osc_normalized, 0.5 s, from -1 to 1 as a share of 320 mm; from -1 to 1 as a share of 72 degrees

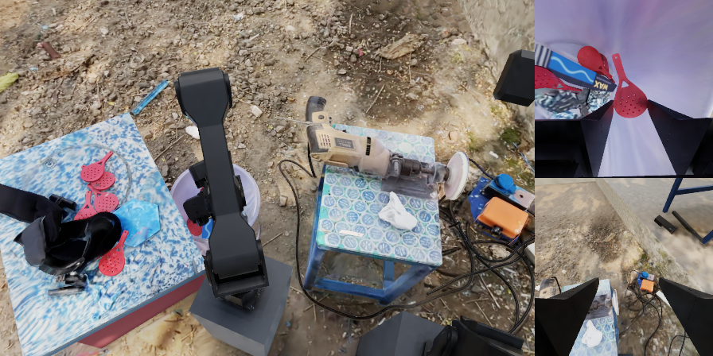R 351 -168 278, 76 0 -65, 1 -100 2, 86. L 233 384 -200, 31 52 -80, 49 63 60, 46. Camera -131 70 639, 48 19 -86, 38 -93 0

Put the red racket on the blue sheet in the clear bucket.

[0.000, 0.000, 0.000, 0.000, 0.000, 0.000, -1.00, 0.009, 0.018, -0.075, 0.039, -0.022, -0.001, 0.05]
